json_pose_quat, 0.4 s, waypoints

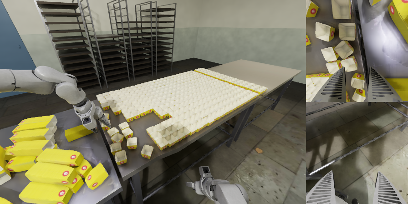R 421 -235 -224, 48 0 -88, -2 -100 -1, 119. L 574 333 112, 29 -9 -95, -37 91 -20, 68. Base. Camera 42 27 631, 84 1 -54, 0 -100 -2
{"right": {"position": [0.421, -0.235, -0.224], "rotation": [0.002, -0.969, 0.009, -0.245], "gripper": 0.119}, "left": {"position": [0.574, 0.333, 0.112], "rotation": [0.136, -0.202, 0.967, -0.073], "gripper": 0.068}, "base": [0.000, 0.000, 0.000]}

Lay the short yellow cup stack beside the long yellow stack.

{"left": {"position": [0.460, 0.278, 0.099], "rotation": [0.084, 0.091, 0.991, -0.058]}}
